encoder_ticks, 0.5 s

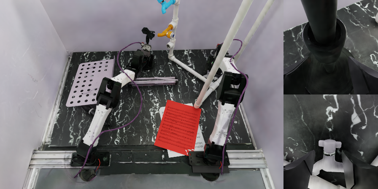R joints -12 137 112 -33 -3 7, 552 -418 27, 53 -8 -84, -29 -95 -9, 49. L joints -26 155 123 15 1 2, 652 -6 47, 86 -42 -29, -44 -90 -1, 66. Camera -177 19 949, 52 2 -86, 0 -100 -2
1909,3603,3323,1669,2015,2126,49,1756,3809,3444,2219,2055,2067,66

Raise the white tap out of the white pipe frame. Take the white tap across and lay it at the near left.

1908,3615,3329,1668,2015,2131,50,1757,3808,3445,2220,2053,2061,67
